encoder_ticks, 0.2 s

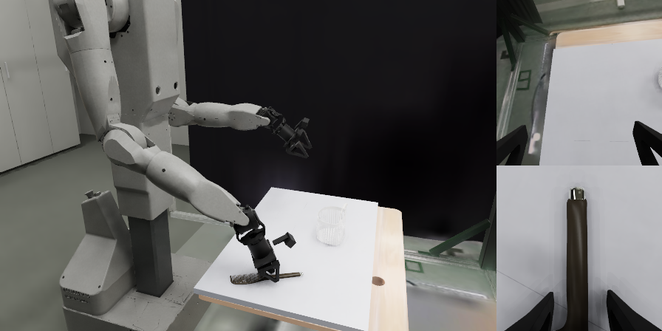R joints -13 -6 2 53 26 -33 33, 604 -232 17, 37 20 -91, 47 -88 0, 44. L joints -6 10 1 -98 1 41 -1, 591 307 249, 77 10 -63, 1 -99 -16, 90. Torso joints -205. Base. Camera 844 -1145 715, -31 89 -34, 94 33 0
1903,1978,2076,2648,2341,1672,2422,44,1977,2156,2059,937,2057,2514,2041,90,-205,0,0,2048

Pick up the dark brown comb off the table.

1901,1979,2076,2645,2341,1675,2418,0,1977,2156,2059,937,2057,2514,2041,89,-205,0,0,2048
